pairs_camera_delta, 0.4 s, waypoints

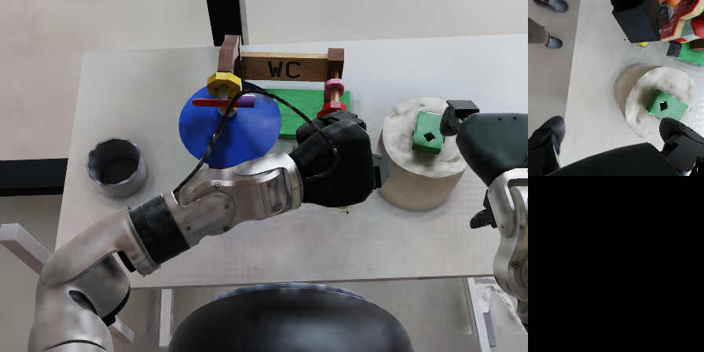R 223 -3 682, -12 33 94, -22 -93 30, 95, tips -20 28 130, -23 138 129, -50 44 61. L 83 -20 709, 1 -6 100, 100 3 -1, 25, tips 26 70 121, 30 103 127, 53 42 46. Camera 766, -3 -46 -89

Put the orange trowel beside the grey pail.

L: position x=-3 y=+28 z=-16 rotation rx=-0.3 ry=+0.2 rz=-0.5 grip=-25
